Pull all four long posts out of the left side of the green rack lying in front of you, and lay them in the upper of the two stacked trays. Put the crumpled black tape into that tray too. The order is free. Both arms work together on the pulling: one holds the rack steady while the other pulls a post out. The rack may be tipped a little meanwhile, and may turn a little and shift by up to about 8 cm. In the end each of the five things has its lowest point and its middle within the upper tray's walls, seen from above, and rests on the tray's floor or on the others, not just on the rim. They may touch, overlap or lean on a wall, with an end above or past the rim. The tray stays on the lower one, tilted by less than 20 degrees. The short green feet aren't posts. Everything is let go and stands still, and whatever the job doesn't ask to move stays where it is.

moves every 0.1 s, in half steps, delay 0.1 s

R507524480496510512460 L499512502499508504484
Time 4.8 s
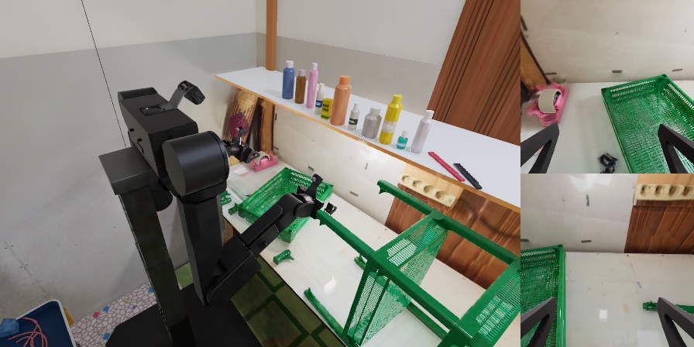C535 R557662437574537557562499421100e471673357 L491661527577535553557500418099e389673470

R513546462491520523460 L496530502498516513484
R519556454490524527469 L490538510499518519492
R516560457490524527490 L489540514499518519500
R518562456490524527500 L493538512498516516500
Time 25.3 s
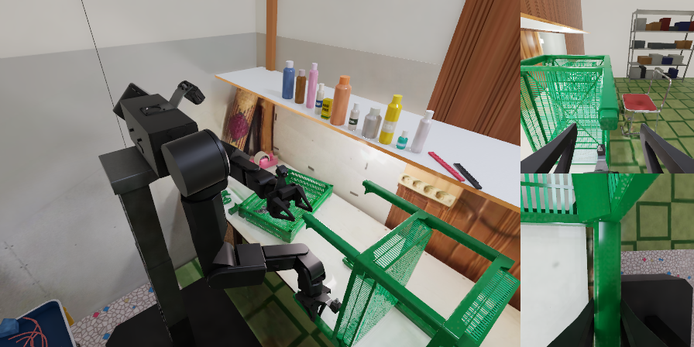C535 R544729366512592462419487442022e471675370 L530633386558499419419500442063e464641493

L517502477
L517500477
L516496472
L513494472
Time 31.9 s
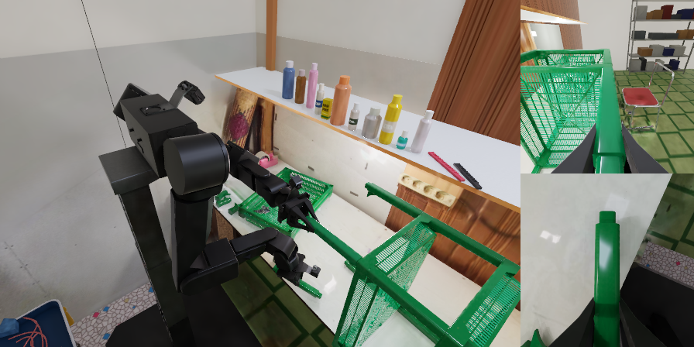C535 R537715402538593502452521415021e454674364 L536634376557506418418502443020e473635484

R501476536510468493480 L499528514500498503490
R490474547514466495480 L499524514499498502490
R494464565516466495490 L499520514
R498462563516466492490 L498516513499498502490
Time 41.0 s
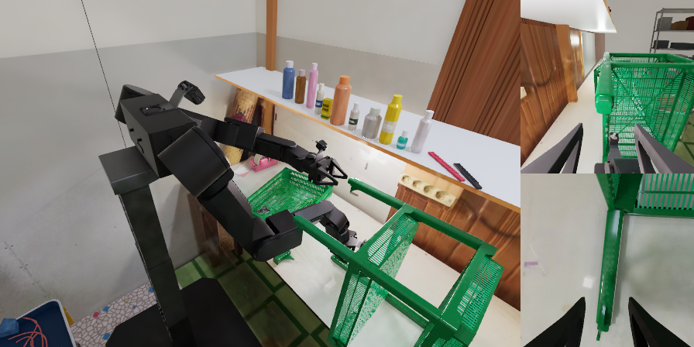C535 R583714411538591481430514430043e503665388 L568635429567499426426500433051e472619505

R512554494498510509500 L535490469
R501552496500506510500 L527492473
R492536504503502510500 L519492484
R501522508 L516490485
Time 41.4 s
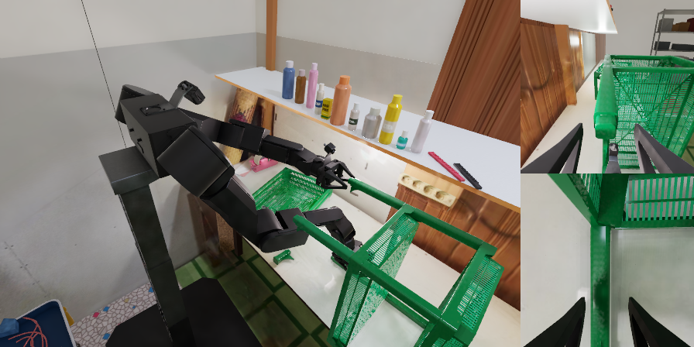C535 R585722408533592477426510433043e507662392 L573635425567499426426499433051e476618499

R508520506 L516490485
R505522504 L516488482
R503520502 L511488481
R503516502 L513488485
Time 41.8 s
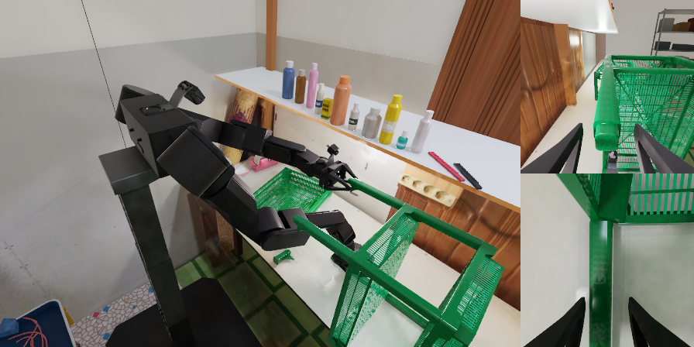C535 R586726409533592478427511433043e508661393 L575635423568499426426499432051e478617497

R506514502 L512490487
R508512499 L512490484
R508512496 L512490484e516478485
R508506493 L508490486e514478488
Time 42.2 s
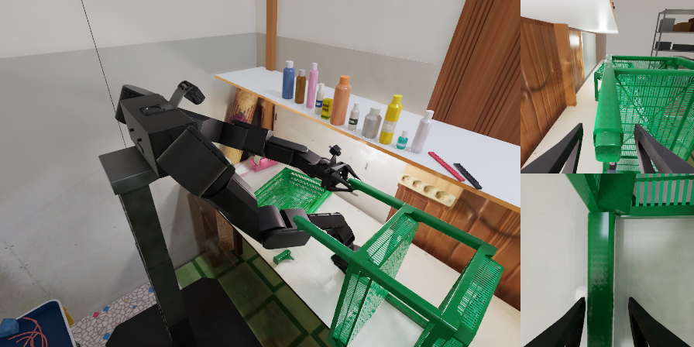C535 R586729410533592479427511433043e509661394 L576635422568499426426499432051e479616495

R505504494 L506488492
R503502492 L505486494
R502504494 L505488494
R503502492 L505486494
R503502492 L505486494
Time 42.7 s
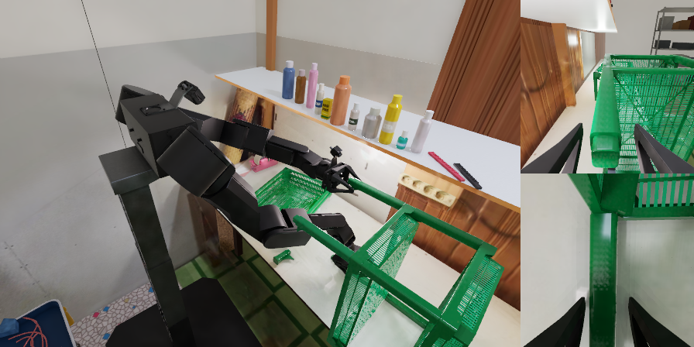C535 R587729410533592479427511433043e509660394 L577635421567500426426500433051e480615494

R502502494 L504488495
R501504496 L502496497
R501502496
R500502497
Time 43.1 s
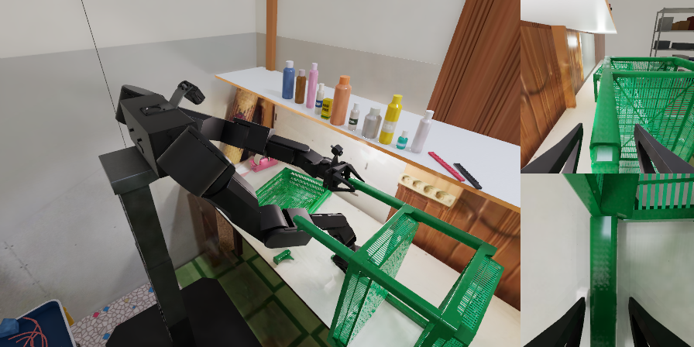C535 R587729410533592479426511433043e510660394 L577634421567499426426501433051e481614494

hold
hold
R500502497500502500460 L498498499498502499460
R500502497500500500460 L498498499498502499460
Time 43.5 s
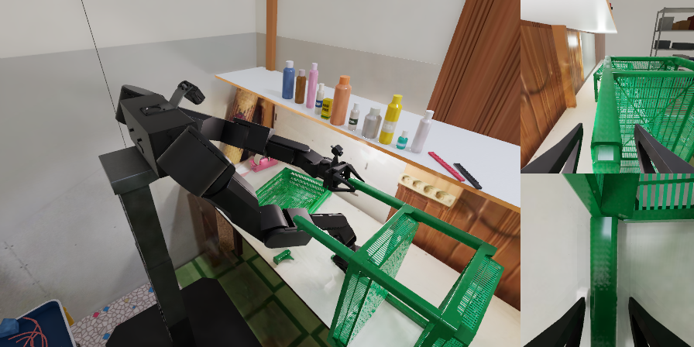C535 R587729409532592479426511434029e510660394 L577633421567499426426500433038e481614494

R499500502500500500472 L502500501500500500463
R500498500498500499479 L500500500500500500480
R499498502500500500480 L500500500500500500480
R499498502500500500480 L500500500500500500480
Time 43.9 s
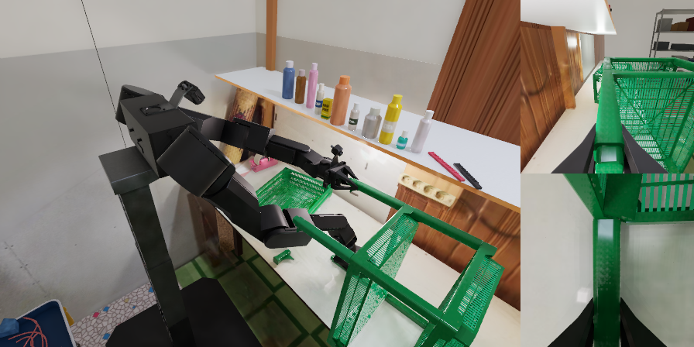C535 R588729409533592479426511434021e510660394 L577633421567499426426500433020e481613493

R488496516 L500514500505500506490
R476496529 L501530498510500510490
R466496542 L502542501514500511490
R457500558 L501558506517498515490
R454502566 L501570508517496517490
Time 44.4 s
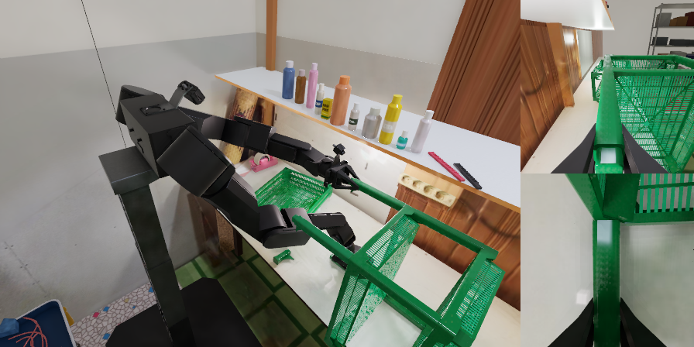C535 R586727409534591476424511436021e508661394 L578632419565503424424501435021e482611493

R449508572505494504490 L500582510520496517490
R447510578506494505490 L499590512519496519490
R449514576508492506490 L498592513517496517490
R445516581510492507490 L495594514515496516490
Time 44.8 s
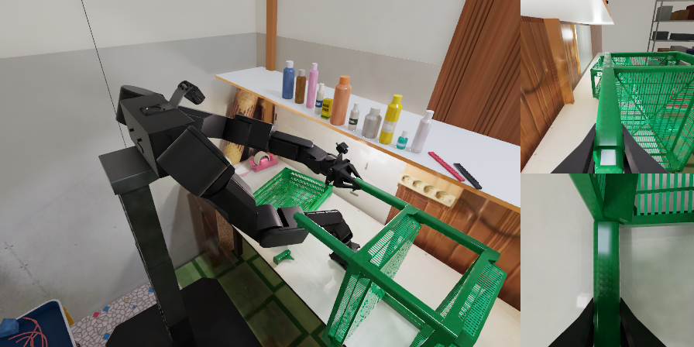C535 R585725409536589473424511436021e506662396 L579631419565507424424501435021e483610492

R443518584510492510490 L493594512515496516490
R439518589510492510490 L492594511515496516490
R440516592510492510490 L490594510514496515490
R437518595510490510490e472506531 L490594510514496515490
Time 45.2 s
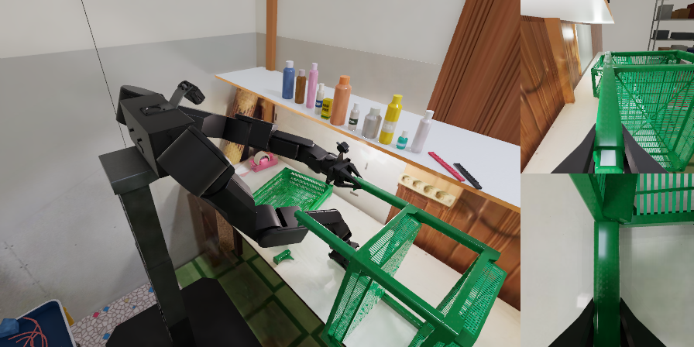C535 R583725411536589473424511436021e504662397 L579631419565507425424502435021e483609492

R443516587511492508490e475504527 L490594507514496515490
R478504536503494500490 L493564510507496510490
R492506501 L492564511507496510490
R493506502 L492564511507496510490
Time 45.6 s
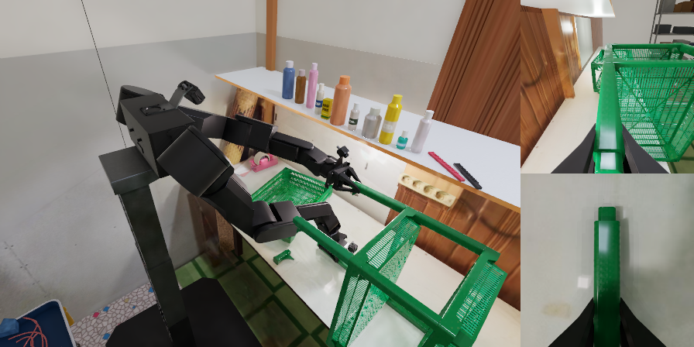C535 R576727423533592478426511434021e502663401 L579635419565511425425502434020e483610492

R493504502 L492564511507496510490
R493504502 L492564511507498510490
R495504504 L492564511507498510490
R495504504 L493566512509496512490
R493504502 L492564514509496512490
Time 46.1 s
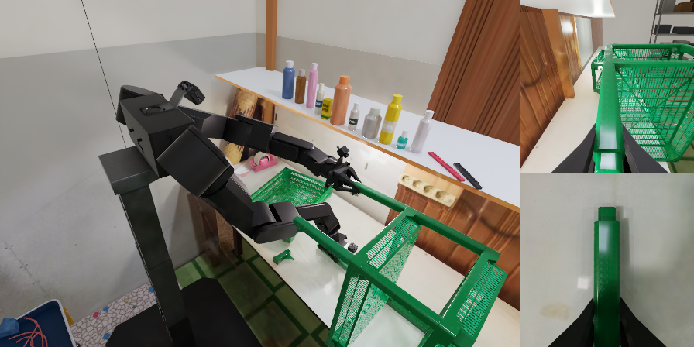C535 R576727423533592478426511434021e501663401 L579635418565511425424502434020e483610491

R496504499 L491564513507496510490
R497504500 L491564513507496510490
L492564511507498510490
L490564510507498510490
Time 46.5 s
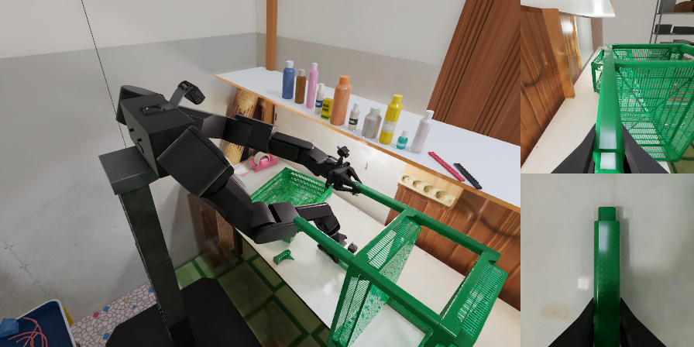C535 R576727422534592478426512434021e501663400 L579635418565511425425502434020e483610491

L492566514507496510490
L491566513509496512490
L491564513509496512490
L491564513507498510490
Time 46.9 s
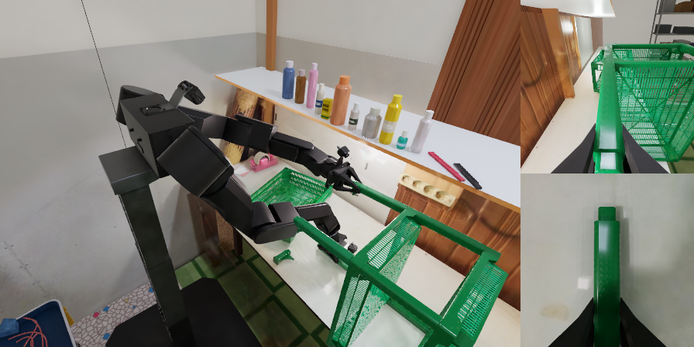C535 R576727422534592478426512434021e501663400 L579635418566511425425502434020e483610491

L491564513507498510490
L492566514507496510490
L491566513507496510490
L491566513507498510490
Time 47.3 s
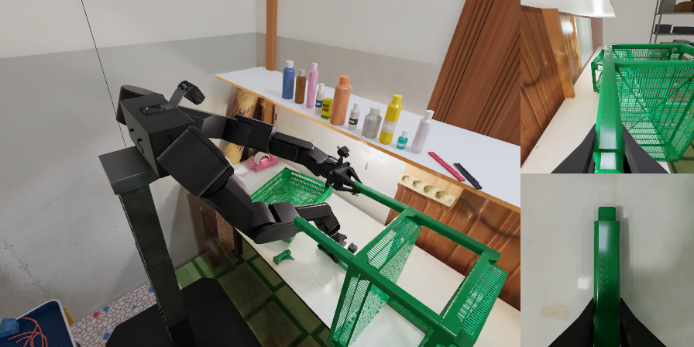C535 R576727422534592478426512434021e499664399 L579635418565511425425502434020e483610491

R495478506510494490490 L491560513506498509490
R493458512520488480490 L492554514504496508490
R491444508523482472490 L491548513501496506490
R499432519526480472490 L490542510500498503490
R510422530523474475490 L490538510500498503490
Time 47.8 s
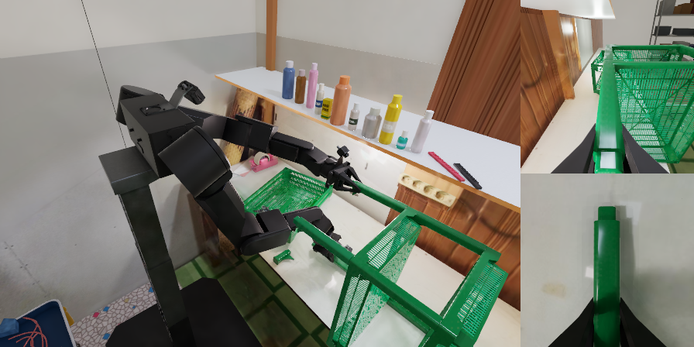C535 R570724424542591497435528429021e491669391 L579635418566509425425502434020e483610491

R510424530521470478490e492512440 L490532510499498502490
R509432522517468480490e500508433 L490528510496498502490
R506438505514468481490 L492524511496498502490
R499446512516468485490 L492518511497498500490
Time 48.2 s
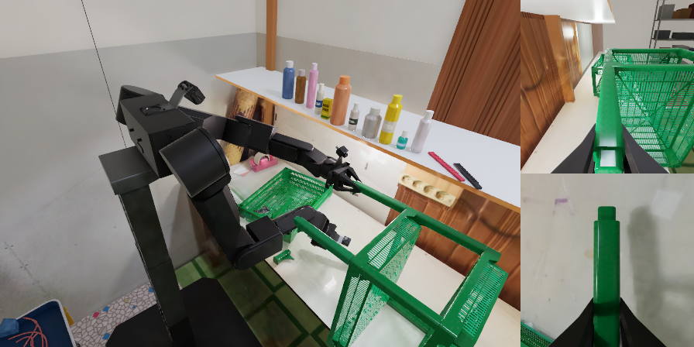C535 R569715431547585522455544422021e487672381 L579634418566506425425501434020e483611491

R495444524518468486490 L492514514496498499490
R499440522519468484490 L492510514494498498490
R499440519519468484490 L494506515494498498490
R497446515516470485490 L495502514495498496490
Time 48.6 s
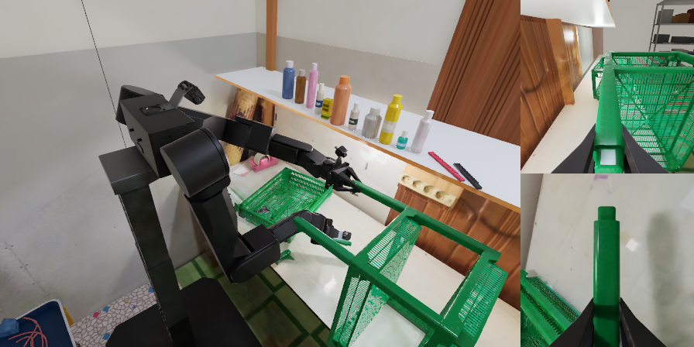C535 R566707437543578545477558422021e486672372 L578634418566503425425501434020e483611491

R494446518518468486490 L495498514494498495490
R488450526517466487490 L495498514494498498490
R485454527512466487490 L495498514
R476464539507464490490 L498498513
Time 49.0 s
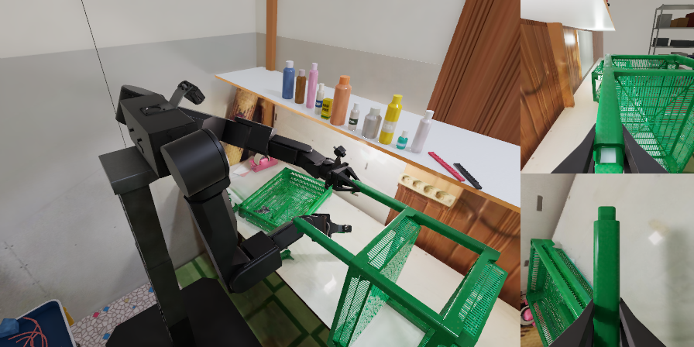C535 R562701443534569564499568427021e487672365 L578634418566501425425501434021e483612492

R470472547503464490490 L498498513
R467478558500466490490 L498498513
R464484558498466493490 L498498513
R471482560496466492490 L498498513e497496510
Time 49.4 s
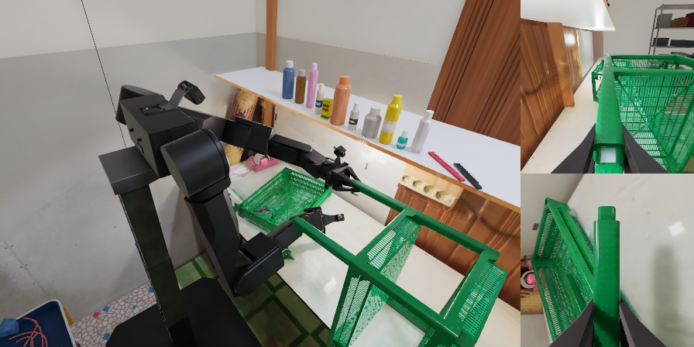C535 R552700453518568571518568429021e490670364 L578634419566501425425501434021e482612492

R474482558497468490490 L499498512e500494507
R474484558496468492490 L498502506
R470488557496466492490 L501502506
R472486559496466489490 L501500506
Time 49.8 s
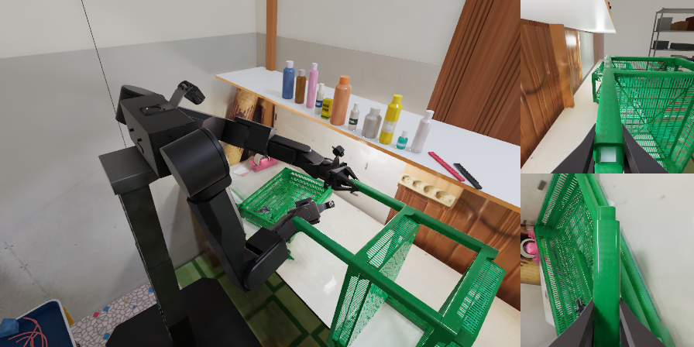C535 R543699465501569572536567435021e496669368 L577634419567500425425499433021e482612493

R472488559494468491490 L502500504
R471490560494466491490 L502500504
R469492562494466491490
R472506559489470484490
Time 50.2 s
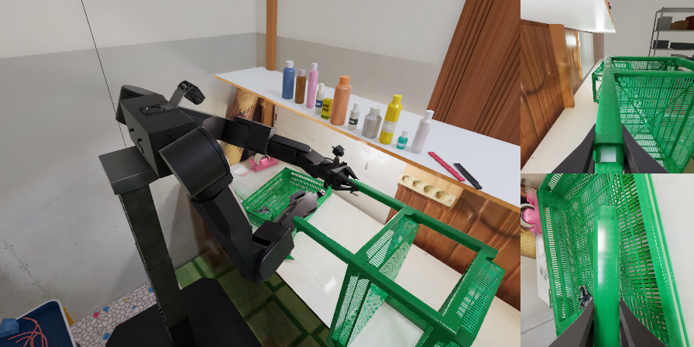C535 R536699474487573567552563443021e502666375 L577634419566500425425500434021e482612493

R474518555484474478490
R483532537480482473490e510492544
R495540524478490469490e503496537
R498538516481494471490
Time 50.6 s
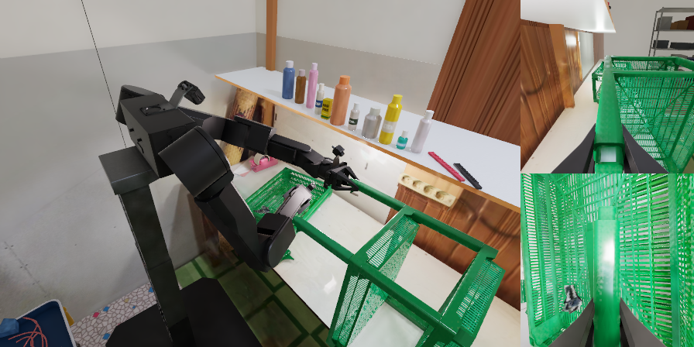C535 R533708480492584554568544442021e506664382 L578634419566500425425500434021e482612493

R501528516485494474490
R504514518488494479490
R504500518495496486490
R504496518498496486490
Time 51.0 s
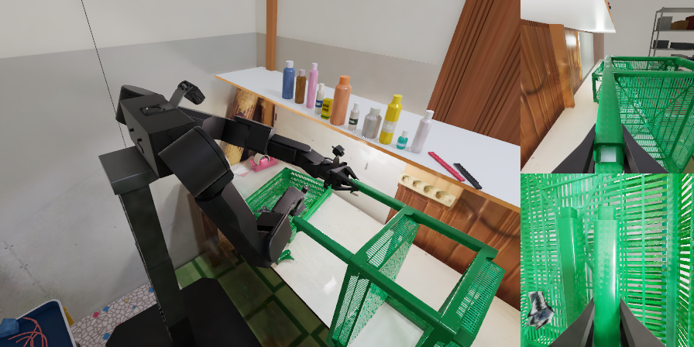C535 R532715480501590545574529440021e506664385 L578634419566500425425500434021e482612493

R505498516496496485490
R503500517495496486490
R505496521497496488490
R506494519498496486490
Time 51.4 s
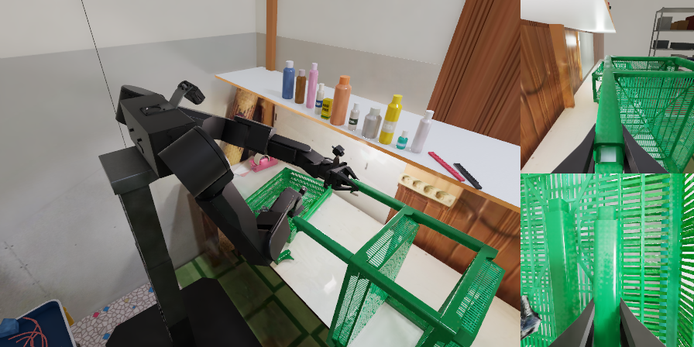C535 R533718480506591540577522439021e506664387 L578634420566500425425500434021e482612493

R505498516495498486490
R502502514496498489490
R501500513498496493490
R500498507499498494490 Le503490500
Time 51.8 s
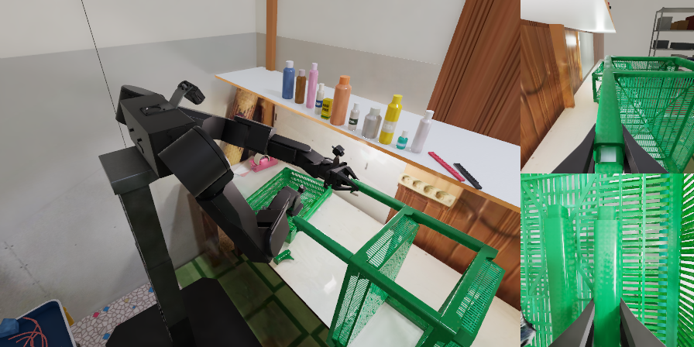C535 R534719481511592539578516439021e506663389 L578634420566500425425500434021e482612493

R502494507 Le503490500
R502494507
R501494508
R501494508
